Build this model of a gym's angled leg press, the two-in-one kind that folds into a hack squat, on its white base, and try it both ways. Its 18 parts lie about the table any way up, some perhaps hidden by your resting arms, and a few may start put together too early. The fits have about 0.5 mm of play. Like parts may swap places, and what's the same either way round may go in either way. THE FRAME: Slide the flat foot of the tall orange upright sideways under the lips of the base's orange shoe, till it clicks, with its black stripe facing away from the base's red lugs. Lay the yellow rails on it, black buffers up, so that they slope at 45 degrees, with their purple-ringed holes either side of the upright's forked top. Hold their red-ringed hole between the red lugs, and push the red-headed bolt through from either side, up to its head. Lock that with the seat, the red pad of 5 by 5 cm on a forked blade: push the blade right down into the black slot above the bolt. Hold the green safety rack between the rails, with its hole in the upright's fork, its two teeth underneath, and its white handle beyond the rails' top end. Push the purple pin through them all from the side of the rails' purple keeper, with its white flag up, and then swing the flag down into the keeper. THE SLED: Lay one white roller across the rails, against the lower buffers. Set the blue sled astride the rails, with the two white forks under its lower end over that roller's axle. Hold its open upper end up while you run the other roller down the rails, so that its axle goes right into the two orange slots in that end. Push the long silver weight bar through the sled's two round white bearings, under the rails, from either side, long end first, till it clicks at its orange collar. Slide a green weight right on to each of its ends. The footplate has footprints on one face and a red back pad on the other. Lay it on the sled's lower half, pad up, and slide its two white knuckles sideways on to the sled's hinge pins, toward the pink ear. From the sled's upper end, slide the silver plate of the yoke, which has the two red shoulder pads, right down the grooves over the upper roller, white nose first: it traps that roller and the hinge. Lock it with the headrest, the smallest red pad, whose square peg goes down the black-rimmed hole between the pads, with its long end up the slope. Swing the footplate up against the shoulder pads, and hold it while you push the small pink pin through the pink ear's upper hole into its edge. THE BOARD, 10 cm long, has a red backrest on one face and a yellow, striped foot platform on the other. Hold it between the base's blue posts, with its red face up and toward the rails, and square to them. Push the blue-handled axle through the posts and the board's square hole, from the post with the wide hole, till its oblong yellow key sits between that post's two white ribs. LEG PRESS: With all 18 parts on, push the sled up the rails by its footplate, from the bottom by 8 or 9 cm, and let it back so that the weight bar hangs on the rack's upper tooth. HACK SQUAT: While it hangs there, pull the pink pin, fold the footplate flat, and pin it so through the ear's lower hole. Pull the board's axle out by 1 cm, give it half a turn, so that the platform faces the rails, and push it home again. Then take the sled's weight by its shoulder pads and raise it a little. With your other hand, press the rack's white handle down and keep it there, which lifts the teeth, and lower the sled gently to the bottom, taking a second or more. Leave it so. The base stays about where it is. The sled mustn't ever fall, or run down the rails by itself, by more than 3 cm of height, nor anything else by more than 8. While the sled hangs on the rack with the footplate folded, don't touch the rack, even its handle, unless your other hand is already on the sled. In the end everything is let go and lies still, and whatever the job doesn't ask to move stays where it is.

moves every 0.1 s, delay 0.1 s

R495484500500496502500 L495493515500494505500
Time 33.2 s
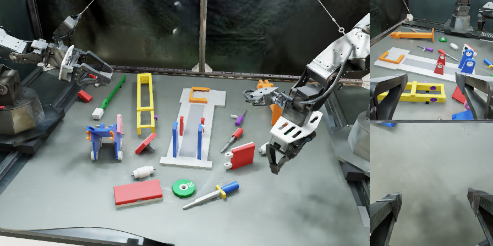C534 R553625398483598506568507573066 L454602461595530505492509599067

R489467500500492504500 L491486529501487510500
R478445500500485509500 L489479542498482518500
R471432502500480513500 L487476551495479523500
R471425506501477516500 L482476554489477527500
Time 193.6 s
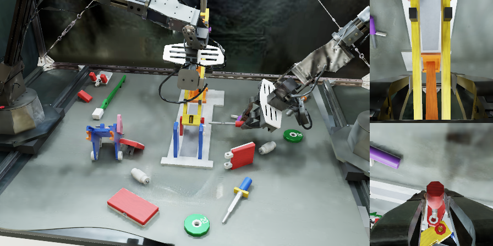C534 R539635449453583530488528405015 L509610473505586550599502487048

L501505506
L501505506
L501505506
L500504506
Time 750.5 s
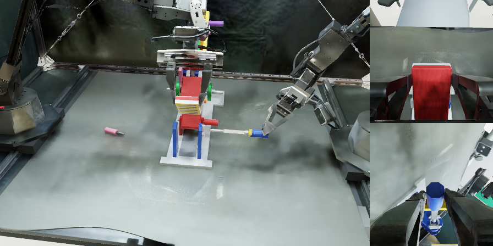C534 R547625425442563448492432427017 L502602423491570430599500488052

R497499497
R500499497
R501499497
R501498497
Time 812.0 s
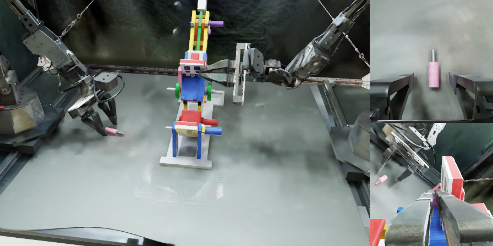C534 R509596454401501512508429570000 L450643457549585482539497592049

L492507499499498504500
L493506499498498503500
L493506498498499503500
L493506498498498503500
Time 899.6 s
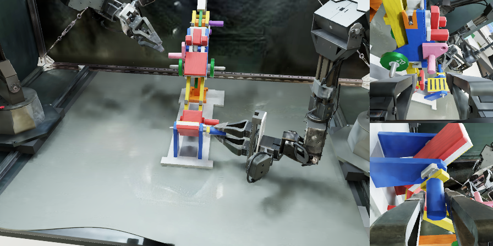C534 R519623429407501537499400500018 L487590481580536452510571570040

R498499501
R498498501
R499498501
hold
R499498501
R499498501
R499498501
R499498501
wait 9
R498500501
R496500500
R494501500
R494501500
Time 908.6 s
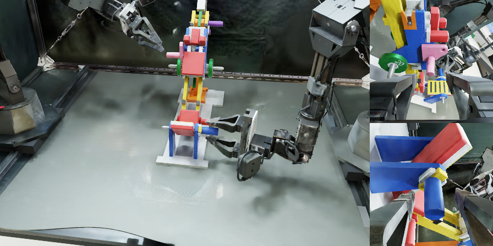C534 R514623430407500537500400500040 L487590481580536452510571570040

R511501496
R511502498
R511502498
R511502498
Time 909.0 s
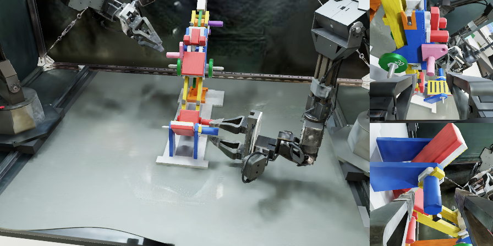C534 R516623428407500536501400501040 L487590481580536452510571570040

R510502499
R510502499
R509502499
R509502499
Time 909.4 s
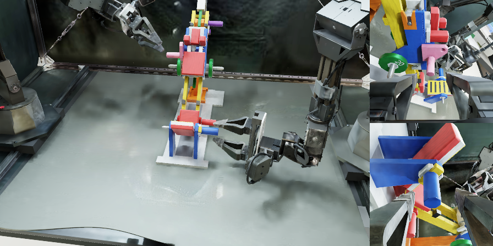C534 R518623427407500536501400501040 L487590481580536452510571570040

R509502498
R509502499
R509502499
R509502500
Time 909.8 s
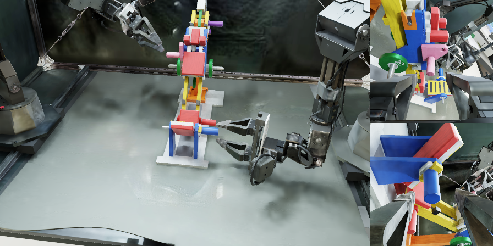C534 R520623426407500536501400501040 L487590481580536452510571570040

R509502500
R509502500
R509502499
R509502500
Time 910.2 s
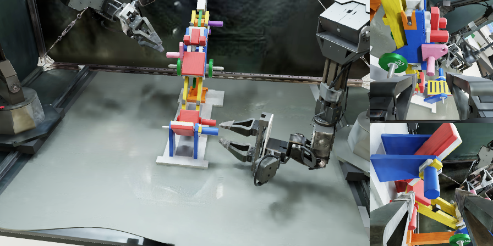C534 R522623426407500536501400501040 L487590481580536452510571570040

R507502500
R505502501
R505502502
R504502502
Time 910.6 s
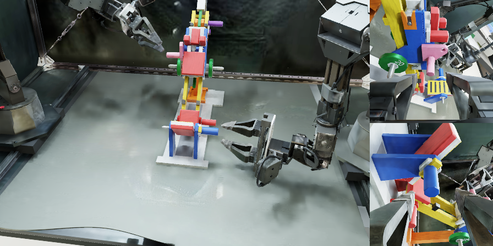C534 R523623425407500536501400501040 L487590481580536452510571570040

R504502502
R504502502
R504502502
R504502502
R504502502
R504502502
R504502502
R504502502
R504502502
R503501501
R502501501
hold
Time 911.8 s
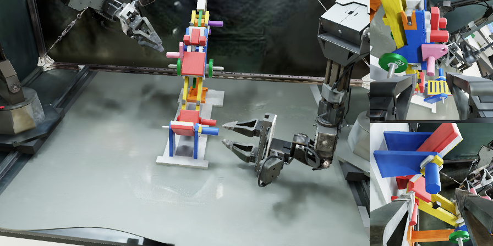C534 R523623426407500536500400500040 L487590481580536452510571570040

hold
hold
R509489502493498501489 L495493503509506501460
R518478503486496503489 L490485506518512501460
R516467514475494508494 L495480511530517501475
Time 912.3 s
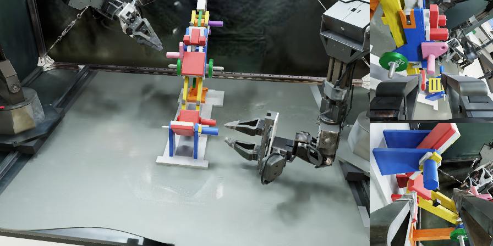C534 R526621426406501535500400505033 L486590481577540450513567573016

R510463524469492512500 L501481515537519501494
R507462532469492513500 L509481517542521501500
R507465530471492513500 L513480517543521500500
R504467523475490512500 L518476521544519499500
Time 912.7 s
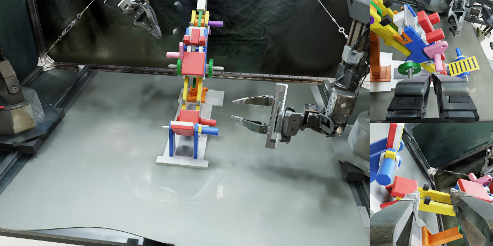C534 R529608434403498526513410542030 L486585487565562456531531590000

R501468520478490512500 L522473525544518499500
R497470522483490509500 L526466528544516498500
R494471524487490507500 L529460531544515497500
R490470532492492504500 L533454531544513495500
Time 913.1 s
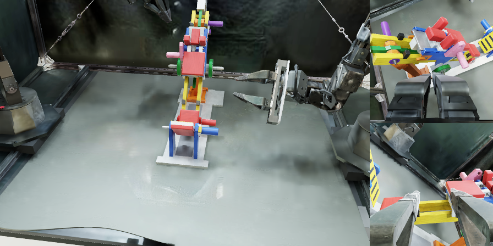C534 R530598442402491516518429568030 L493575496559579480552483584000

R487470538496494502500 L536450530544512494500
R489473550501497498500 L535462524535508494500
R492476559504499494500 L534475518526505495500
R492481563506503492500 L522486511514502497500
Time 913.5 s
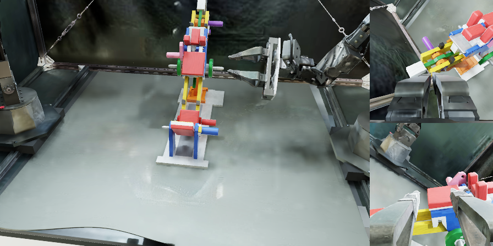C534 R527589455401492510513435575030 L504563505562578509560445559000

R491484562508506491500 L512491504507501498500
R485488543506504494500 L505492501503500498500
R480491529504503497500 L504493499
R478494517503502499500 L504493498
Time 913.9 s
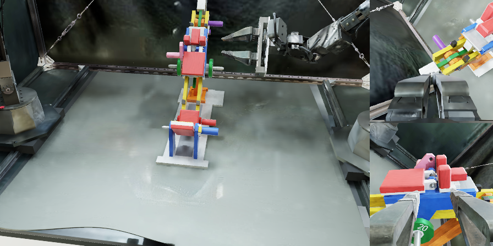C534 R524586473401500514510430571030 L508562507563577515560441553000

R478494510 L504493499
R484493506 L504493498
R491492506 L504494498
R495493506 L504494498
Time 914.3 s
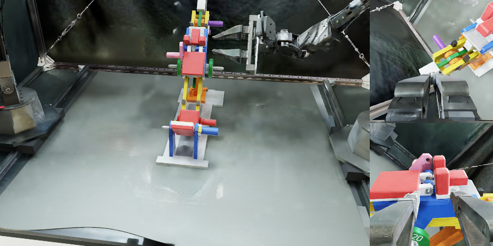C534 R519586475401502514509430571030 L508562507563577515560440553000

R496493505 L504494498
R496493505 L504494498
R496493505 L503494498
R496493505 L501496500
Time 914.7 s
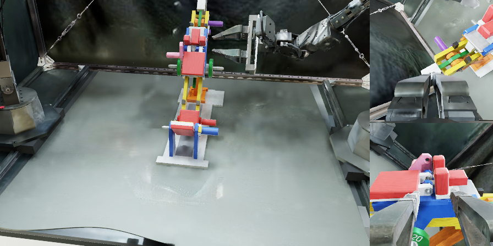C534 R519586475401502514509430571030 L508561507563576515560439552000

R496493505
R496493505
R497495503
R498497502
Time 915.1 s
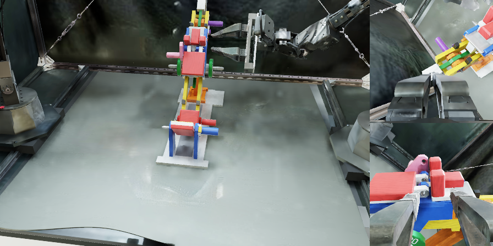C534 R518585476401501515510429570030 L509560507564576515560439552000

R499498501
R499498501
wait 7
R498500500
R497500501
R495500501
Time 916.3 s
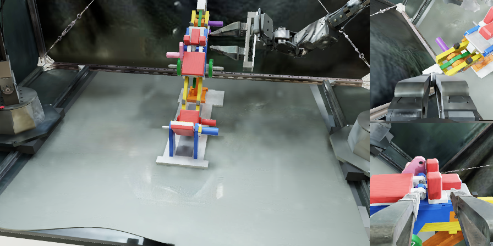C534 R518584476401500515510428569030 L509560507564575515559439552000

R495501501
R496501501
R496501501
R495501502
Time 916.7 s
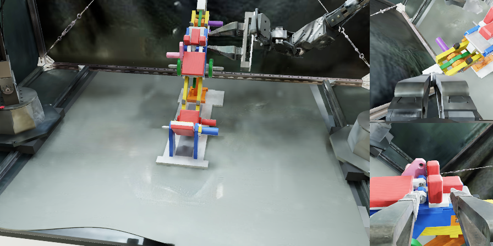C534 R516584476401500515510428569030 L509560507564575515559439552000

R495500501
R495500501
R496500501
R496501501
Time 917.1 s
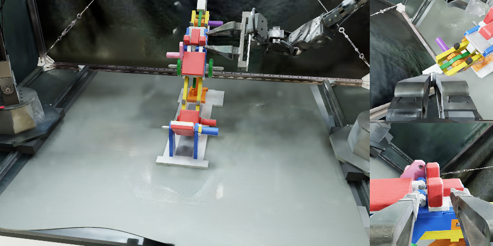C534 R514584477401500515510429569030 L509560507564575515559439552000

R495501501501500499500
R495500501
R495500501
R496501500
